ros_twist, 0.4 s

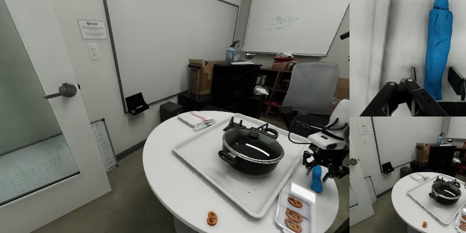R 352 -194 18, 0 0 -100, -100 -7 0, 52. Camera 476 533 532, 62 -63 -47, -71 -70 -1

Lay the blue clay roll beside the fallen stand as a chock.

twist: {linear: {x: 0.000, y: 0.000, z: 0.000}, angular: {x: 0.00, y: 0.01, z: 0.00}}
gripper: {position: 0.000}
